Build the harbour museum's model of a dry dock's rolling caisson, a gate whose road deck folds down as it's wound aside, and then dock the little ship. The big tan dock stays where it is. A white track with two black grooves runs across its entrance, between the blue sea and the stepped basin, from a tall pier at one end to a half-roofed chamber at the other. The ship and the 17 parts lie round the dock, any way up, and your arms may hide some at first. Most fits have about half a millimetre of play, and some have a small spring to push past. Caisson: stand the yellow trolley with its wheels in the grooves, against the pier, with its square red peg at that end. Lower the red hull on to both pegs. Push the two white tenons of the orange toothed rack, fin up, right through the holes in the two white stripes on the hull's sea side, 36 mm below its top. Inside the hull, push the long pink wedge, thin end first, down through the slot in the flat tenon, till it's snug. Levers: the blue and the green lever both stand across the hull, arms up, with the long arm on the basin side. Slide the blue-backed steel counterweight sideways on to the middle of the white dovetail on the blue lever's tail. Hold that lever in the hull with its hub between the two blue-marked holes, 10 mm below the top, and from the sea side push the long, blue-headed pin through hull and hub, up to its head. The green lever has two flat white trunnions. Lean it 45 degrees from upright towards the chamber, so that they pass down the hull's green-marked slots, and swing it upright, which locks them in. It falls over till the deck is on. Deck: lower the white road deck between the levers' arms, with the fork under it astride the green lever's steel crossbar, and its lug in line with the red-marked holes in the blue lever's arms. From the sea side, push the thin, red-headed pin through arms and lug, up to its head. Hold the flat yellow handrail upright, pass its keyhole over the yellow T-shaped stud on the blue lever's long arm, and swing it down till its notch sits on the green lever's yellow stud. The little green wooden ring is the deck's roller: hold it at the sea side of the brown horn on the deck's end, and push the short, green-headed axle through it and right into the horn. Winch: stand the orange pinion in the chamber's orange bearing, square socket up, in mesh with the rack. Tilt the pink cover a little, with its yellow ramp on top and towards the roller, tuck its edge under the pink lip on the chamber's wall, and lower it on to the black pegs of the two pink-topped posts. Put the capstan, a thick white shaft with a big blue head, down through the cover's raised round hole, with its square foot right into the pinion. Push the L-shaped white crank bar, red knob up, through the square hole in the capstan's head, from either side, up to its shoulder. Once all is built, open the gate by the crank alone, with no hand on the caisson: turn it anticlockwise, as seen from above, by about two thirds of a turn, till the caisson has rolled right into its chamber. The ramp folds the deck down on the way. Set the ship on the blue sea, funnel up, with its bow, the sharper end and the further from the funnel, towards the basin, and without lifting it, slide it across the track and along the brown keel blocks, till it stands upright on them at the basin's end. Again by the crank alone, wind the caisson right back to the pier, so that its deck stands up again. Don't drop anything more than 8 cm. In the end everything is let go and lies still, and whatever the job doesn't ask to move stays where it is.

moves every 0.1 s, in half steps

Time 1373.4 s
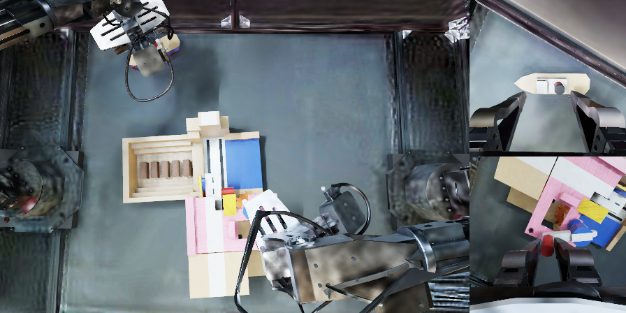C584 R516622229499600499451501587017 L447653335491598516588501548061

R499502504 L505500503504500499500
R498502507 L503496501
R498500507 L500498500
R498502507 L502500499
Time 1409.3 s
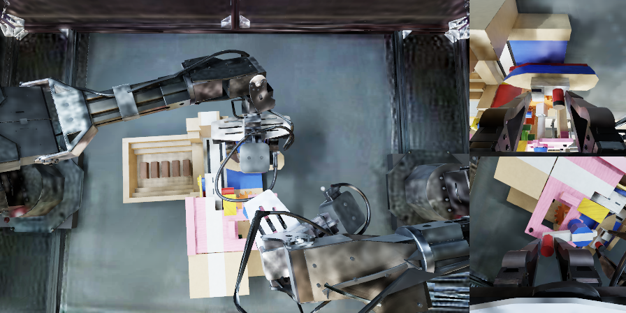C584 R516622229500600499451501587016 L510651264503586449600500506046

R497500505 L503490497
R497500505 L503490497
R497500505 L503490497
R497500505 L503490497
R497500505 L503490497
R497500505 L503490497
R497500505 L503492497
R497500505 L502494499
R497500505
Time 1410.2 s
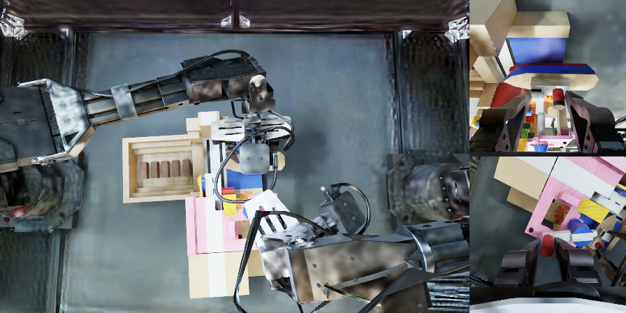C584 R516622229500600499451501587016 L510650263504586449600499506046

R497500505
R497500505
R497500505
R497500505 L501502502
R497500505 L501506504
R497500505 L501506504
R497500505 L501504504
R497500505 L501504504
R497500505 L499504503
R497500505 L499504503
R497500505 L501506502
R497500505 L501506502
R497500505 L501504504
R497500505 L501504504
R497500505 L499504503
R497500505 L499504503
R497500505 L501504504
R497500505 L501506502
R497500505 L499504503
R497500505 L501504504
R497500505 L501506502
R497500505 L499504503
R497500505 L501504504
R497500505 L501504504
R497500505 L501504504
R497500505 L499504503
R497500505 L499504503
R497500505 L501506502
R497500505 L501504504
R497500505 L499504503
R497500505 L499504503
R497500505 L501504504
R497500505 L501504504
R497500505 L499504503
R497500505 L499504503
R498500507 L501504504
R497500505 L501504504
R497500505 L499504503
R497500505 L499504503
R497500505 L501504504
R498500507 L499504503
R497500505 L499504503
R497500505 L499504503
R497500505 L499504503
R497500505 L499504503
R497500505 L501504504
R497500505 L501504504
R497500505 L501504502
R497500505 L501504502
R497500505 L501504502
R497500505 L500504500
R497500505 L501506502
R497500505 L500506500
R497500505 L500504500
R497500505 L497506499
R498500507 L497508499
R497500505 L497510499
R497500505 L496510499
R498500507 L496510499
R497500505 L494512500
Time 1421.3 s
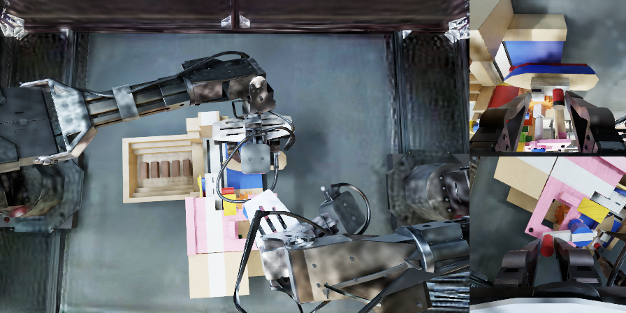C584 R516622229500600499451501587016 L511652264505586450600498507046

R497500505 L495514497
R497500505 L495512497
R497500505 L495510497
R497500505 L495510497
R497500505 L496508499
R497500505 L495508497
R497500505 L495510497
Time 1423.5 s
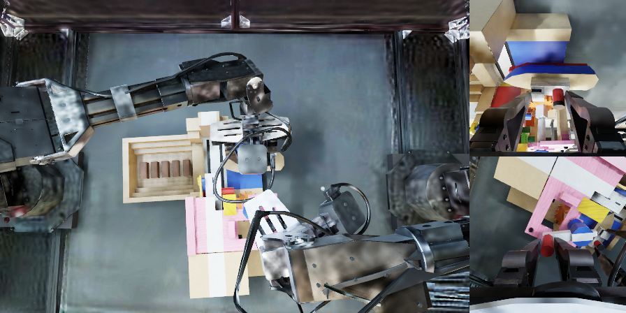C584 R516622229500600499451501587016 L509653263505586449600498506046

R497500505 L477504499
R497500505 L477502501
R497500505 L476504504
R497500505 L474504504
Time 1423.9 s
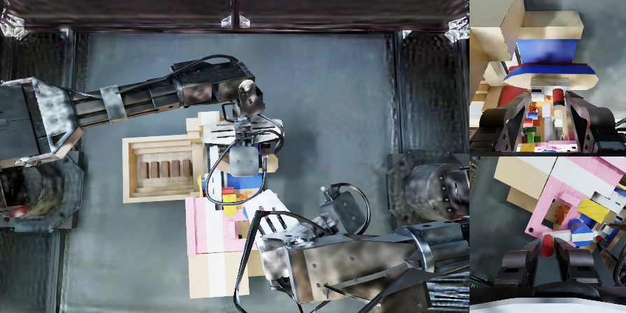C584 R516622229500600499451501587016 L506653262504586449600498506046

R497500505 L475502506
R497500505 L477502508
R497500505 L477502508
R497500505 L482502508
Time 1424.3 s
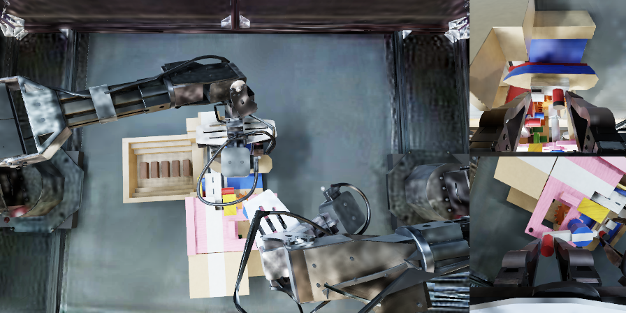C584 R516622229500600499451501587016 L502653262504586449600498506046

R497500505 L481502506
R497500505 L481502506
R497500505 L482500508
R497500505 L488502508
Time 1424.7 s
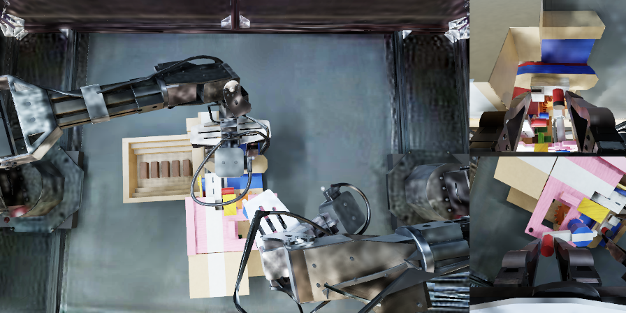C584 R516622229500600499451501587016 L500653262504586449600498506046

R497500505 L494502506
R497500505 L496502508
R497500505 L496502508
R497500505 L496502508
R497500505 L496502508
R497500505 L496502508
R497500505 L496502508
R497500505 L496502508
R497500505 L498502507
R497500505 L498502507
R497500505 L498502507
R497500505 L497502505
R497500505 L497502505
R497500505 L497502505
R497500505 L500502506
R497500505 L500502506
R497500505 L500502506
R497500505 L500502506
R497500505 L491502505
R497500505 L485502505
R497500505 L478500503
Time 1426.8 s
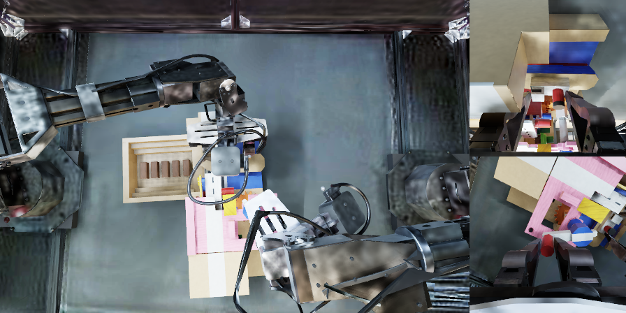C584 R516622229500600499451501587016 L498653263504586449600499506046

R497500505 L478500499
R497500505 L477500495
R498500507 L478500492
R497500505 L478502491
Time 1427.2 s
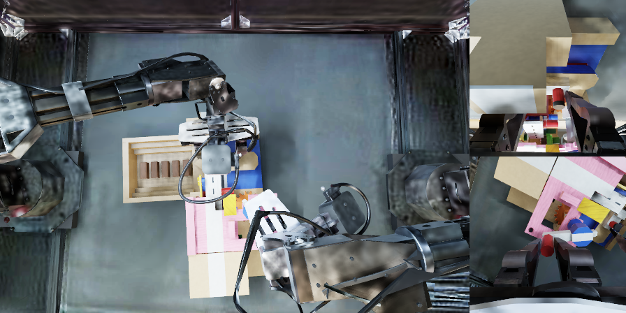C584 R516622229500600499451501587016 L495653263504586450600499507046

R497500505 L478500492
R497500505 L478500491
R497500505 L479502488
R497500505 L479500488
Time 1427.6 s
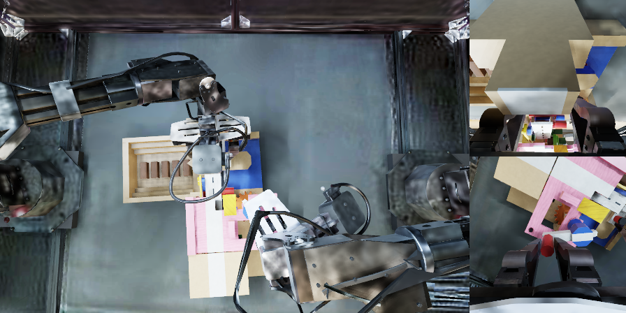C584 R516622229500600499451501587016 L491653264504586450600499507046

R497500505 L479500488
R497500505 L481500487
R497500505 L484500489
R497500505 L485502488
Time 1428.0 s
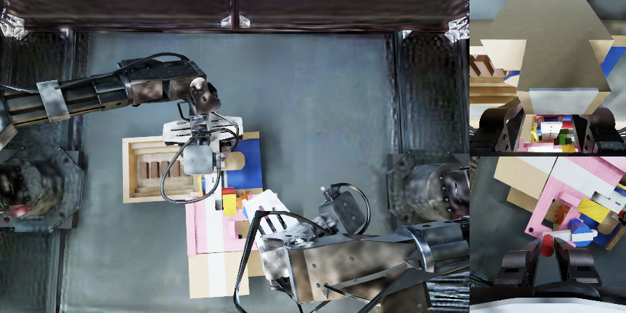C584 R516622229500600499451501587016 L487653264504586450600499507046

R497500505 L485500488
R497500505 L486500490
R497500505 L487502487
R497500505 L492502490
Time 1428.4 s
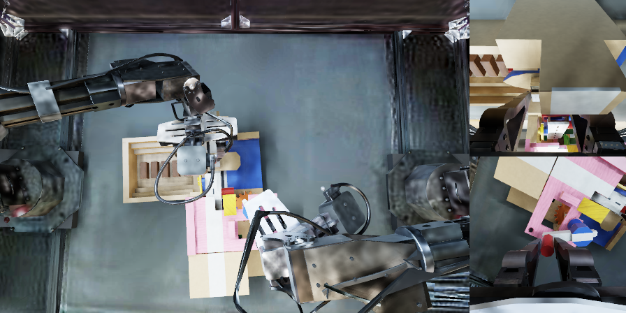C584 R516622229500600499451501587016 L484653263504586450600499507046

R497500505 L499500490
R497500505 L501502489
R497500505 L501500489
R497500505 L501500489
R497500505 L501500489
R497500505 L501500489
R497500505 L501500489
R497500505 L501502489
R497500505 L501502491
R497500505 L502500493
R497500505 L502500493
R497500505 L502500493
R497500505 L502500493
R497500505 L501502491
R497500505 L500502494
R497500505 L502500493
R497500505 L502502493
R497500505 L502502493
R497500505 L502500493
R497500505 L495500491
R497500505 L487500492
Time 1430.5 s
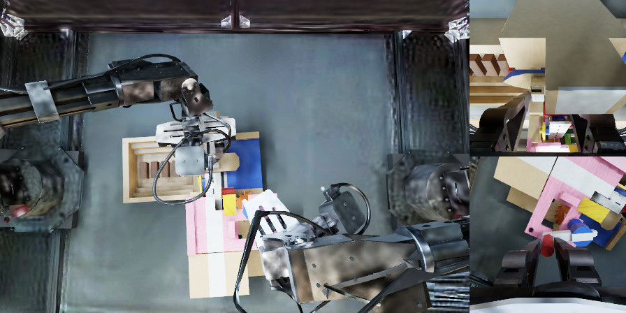C584 R516622229500600499451501587016 L484653263504586449600499507046

R497500505 L481500494
R497500505 L480502496
R497500505 L478502499
R497500505 L477500501
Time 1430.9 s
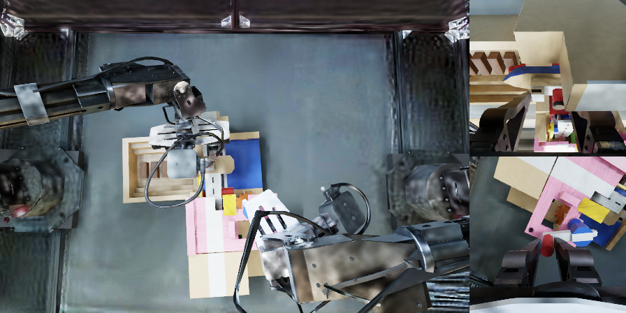C584 R516622229500600499451501587016 L481653262505586449600498506046

R497500505 L475502502
R497500505 L478500503
R497500505 L478502503
R497500505 L477500506
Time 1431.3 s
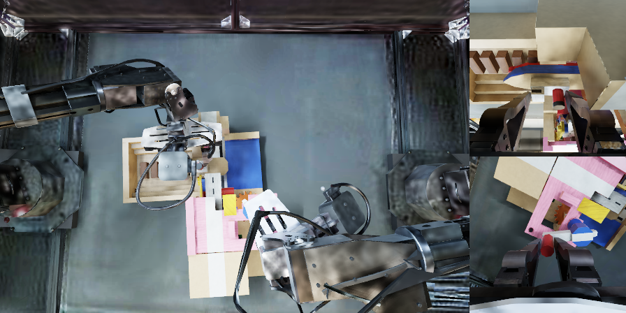C584 R516622229500600499451501587016 L477653261504586449600499506046

R497500505 L477500506
R497500505 L477502506
R497500505 L477502506
R497500505 L477502506
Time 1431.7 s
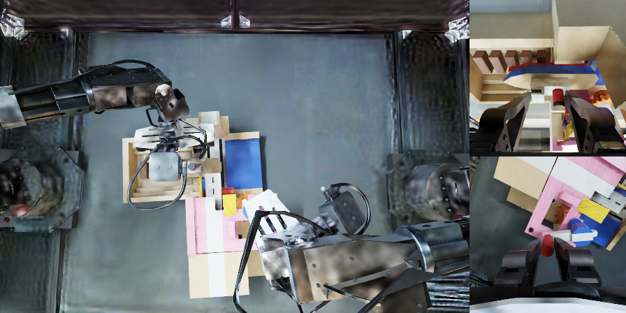C584 R516622229500600499451501587016 L473653260504586449600499506046

R497500505 L477500508
R497500505 L477502508
R497500505 L477502506
R497500505 L477502506
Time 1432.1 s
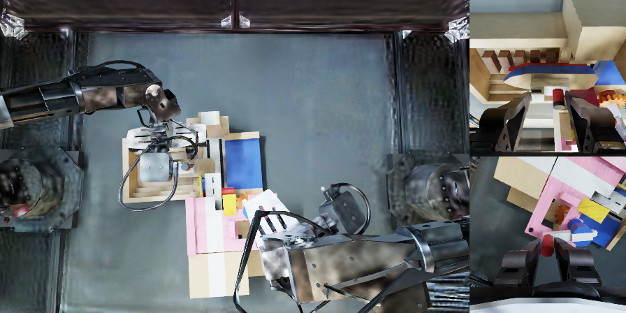C584 R516622229500600499451501587016 L469653260504586449600499506046

R497500505 L477502506
R497500505 L477502508
R497500505 L477502506
R497500505 L477502506
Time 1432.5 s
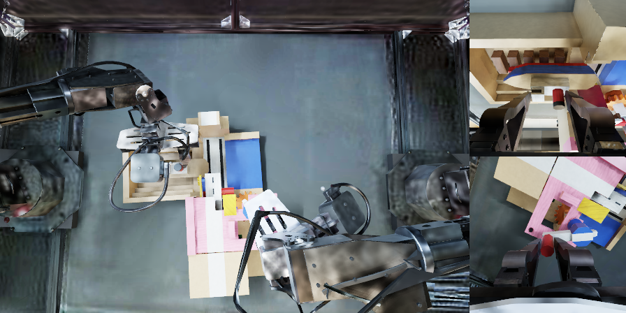C584 R516622229500600499451501587016 L466653260504586449600499506046

R497500505 L479502505
R497500505 L479502507
R497500505 L484502508
R497500505 L483502506
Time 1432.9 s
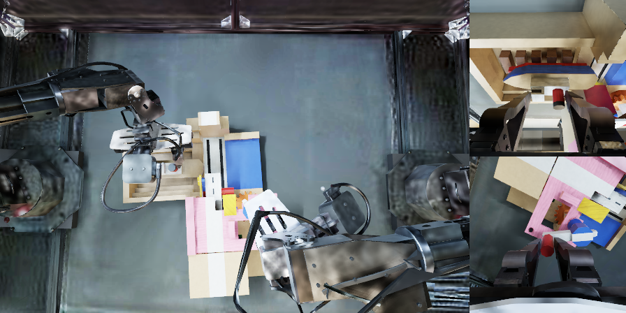C584 R516622229500600499451501587016 L463653260504586449600499505046

R497500505 L483502506
R497500505 L484502508
R497500505 L490502508
R497500505 L494502508
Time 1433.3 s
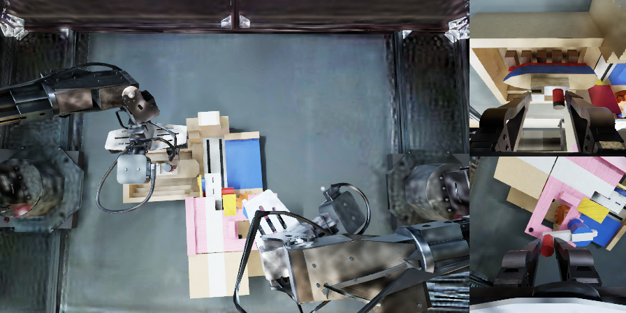C584 R516622229500600499451501587016 L461653260504586449600499505046

R497500505 L498502507
R497500505 L499502509
R497500505 L499502509
R497500505 L499502509
R497500505 L499502509
R497500505 L499502509
R497500505 L499502509
R497500505 L498502507
R497500505 L499502504
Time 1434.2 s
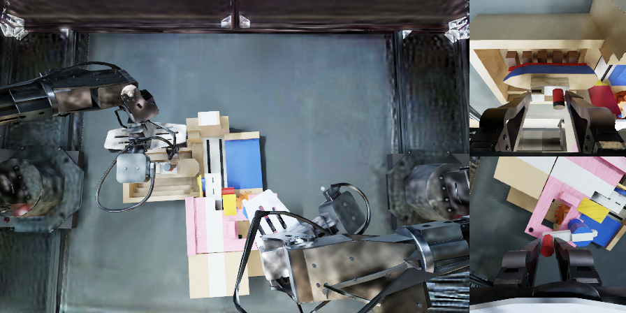C584 R516622229500600499451501587016 L460653260504586449600499506046

R497500505
R497500505
R497500505
R497500505
R497500505 L497502503
R497500505 L492502503
R497500505 L487504504
R497500505 L485502505498500501490
R497500505 L489502504
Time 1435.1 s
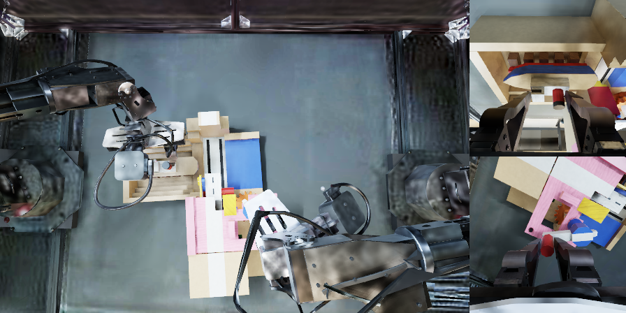C584 R516622229500600499451501587016 L460653261505586449600498507046

R497500505 L492502503
R497500505 L493504498
R497500505 L495504497
R497500505 L495502497
R497500505 L495504497
R497500505 L495504497
R497500505 L493504498
R497500505 L495504497
R497500505 L495504497
R497500505 L495504497
R497500505 L493504498
R497500505 L495504497
R497500505 L495504497
R497500505 L496502499
R497500505 L491504499
R497500505 L489504497
R497500505 L486502496
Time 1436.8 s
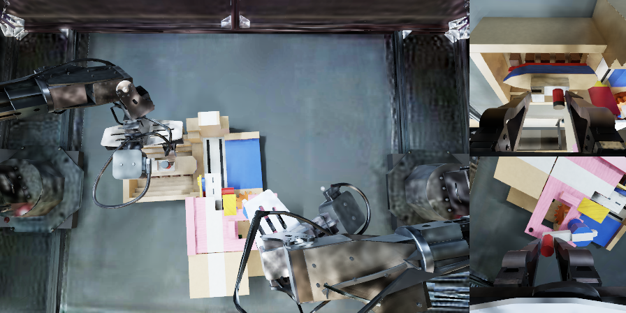C584 R516622229500600499451501587016 L459653261505586449600498507046

R497500505 L484502497
R497500505 L486504496
R497500505 L490504495
R497500505 L494504496
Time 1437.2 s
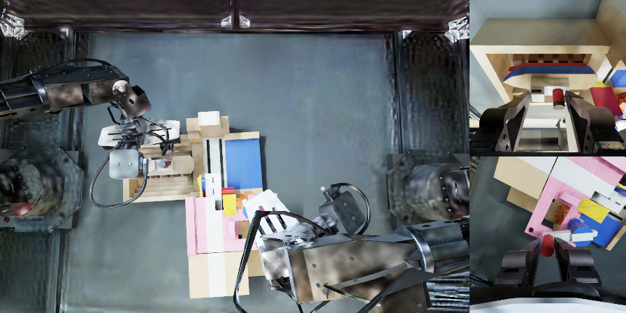C584 R516622229500600499451501587016 L458653262505586449600498507046

R497500505 L494502496
R497500505 L494502496
R497500505 L494504496
R497500505 L494504496
R497500505 L494502496
R497500505 L494502496
R497500505 L494502496
R497500505 L494502496
R497500505 L494504496
R497500505 L494502496
R497500505 L494504496
R497500505 L494504496
R497500505 L497502499500500500514
R497500505 L500500500500500500514
R497500505 L502500499500500500512
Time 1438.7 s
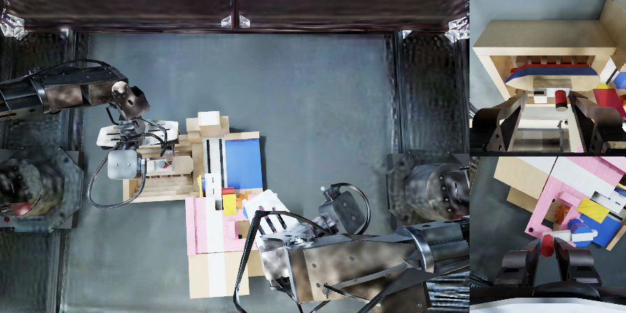C584 R516622229500600499451501587016 L456654262504586449600499506057

R497500505 L506496500
R497500505 L508496497
R497500505 L508496497
R497500505 L508496497
R497500505 L508496497
R497500505 L508496497
R497500505 L508496497
R497500505 L508496497
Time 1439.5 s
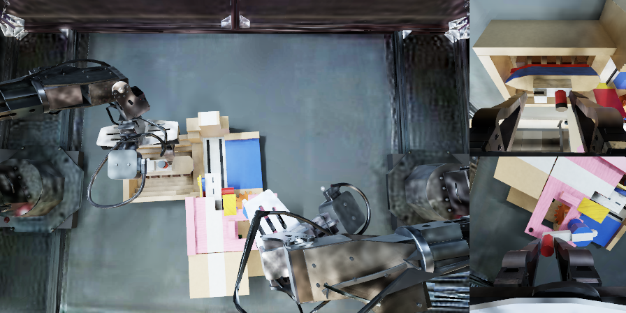C584 R516622229500600499451501587016 L457654262504586449600499507058

R497500505 L506496498
R497500505 L506496500
R497500505 L504498501
R497500505 L504496501
R497500505 L504496501
R497500505 L504496501
R497500505 L504498501
R497500505 L504496501
R497500505 L504496501
R497500505 L504498501
R497500505 L504498501
R497500505 L504486507
R497500505 L504474513
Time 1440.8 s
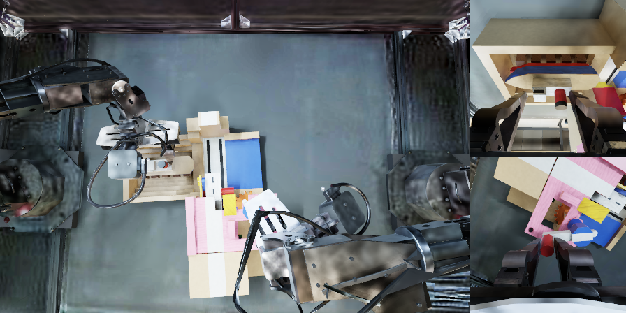C584 R516622230500600499451501587016 L457653262504586449600499506058

R497500505 L503466522
R497500505 L503460527
R497500505 L503458527
R497500505 L504458524
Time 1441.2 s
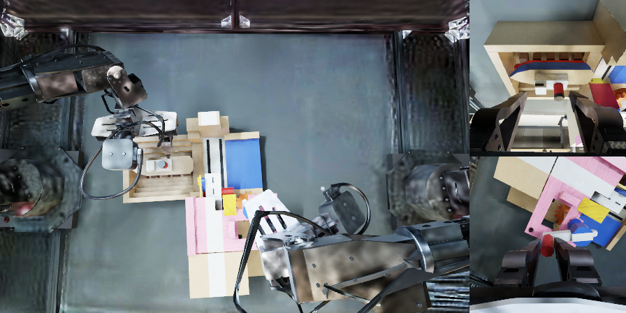C584 R516622230500600499451501587016 L457647265504585448600499506058

R497500505 L505450521506498494500
R497500505 L509442520511500490500
R497500505 L509420520520502483500
R497500505 L510400518524502477500
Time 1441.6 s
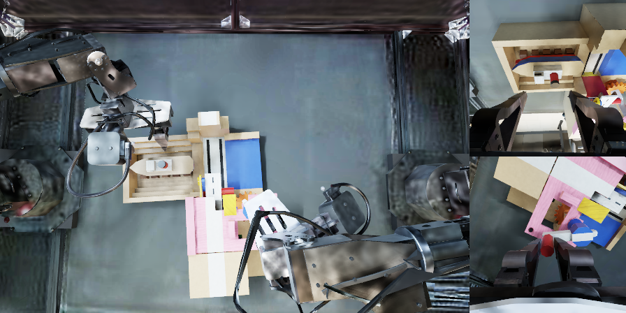C584 R516622230500600499451501587016 L457639268507588452600495505058

R497500505 L504380513531502473500
R497500505 L501372508532502470500
R497500505 L494368502534502470500
R497500505 L487368498532502470500
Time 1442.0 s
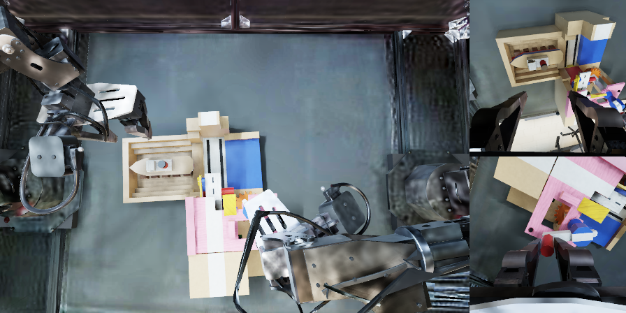C584 R516622230500600499451501587016 L456616270524593471597475501058

R497500505 L478370491532502470500
R497500505 L471374489530500469500
R497500505 L468384486528498471500
R497500505 L464394487525498473500
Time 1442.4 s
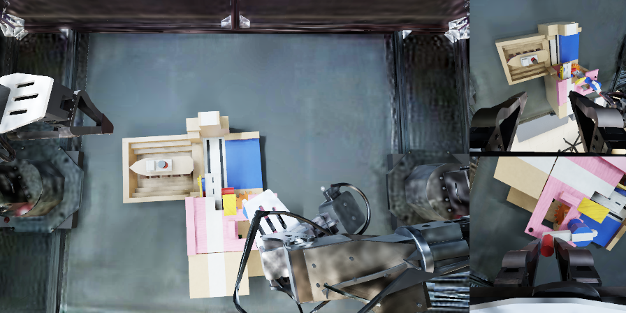C584 R516622230500600499451501587016 L450597268538591485592461496058

R497500505 L466412486521498476500
R497500505 L466422486518496479500
R497500505 L470434487515496482500
R497500505 L475444489512498485500
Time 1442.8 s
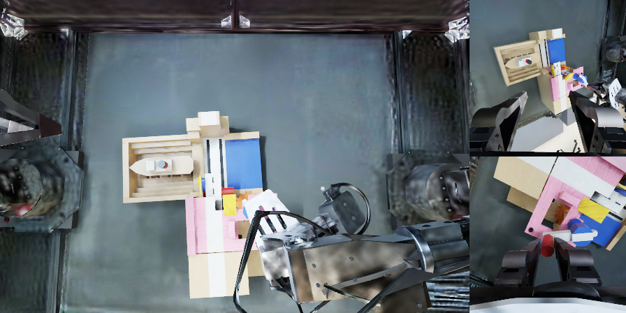C584 R516622230500600499451501587016 L442582265551586497585449491058

R497500505 L483458493509498489500
R497500505 L487468494508498491500
R497500505 L495480497504498494500
R497500505 L502488499
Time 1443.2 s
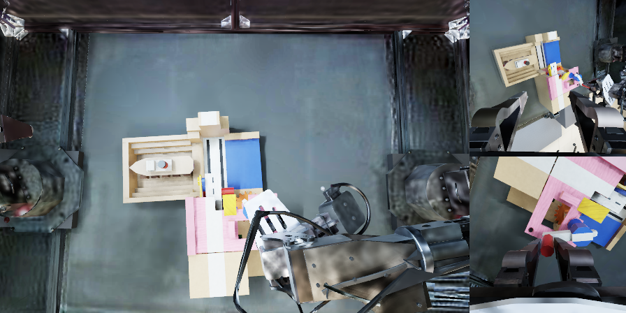C584 R516622230500600499451501587016 L439578264555584501583445489058

R497500505 L506494500
R497500505 L507496502
R497500505 L507496502
R497500505 L507496502
R497500505 L507498502
R497500505 L507496502
R497500505 L509496501
R497500505 L509496501
R497500505 L507498502
